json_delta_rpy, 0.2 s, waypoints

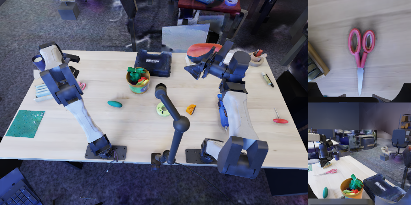R 309 -132 307, 55 84 -1, 83 -55 -2, 56. L 303 494 100, 5 8 -100, -15 -98 -9, 50. Camera -222 2 842, 53 2 -85, 4 -100 0

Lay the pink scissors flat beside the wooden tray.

{"right": {"position": {"x": -0.2, "y": 0.2, "z": -0.1}, "grip": 0.76}, "left": {"position": {"x": -1.5, "y": -5.1, "z": 19.8}, "rotation": {"roll": 0.6, "pitch": -1.8, "yaw": 0.0}}}
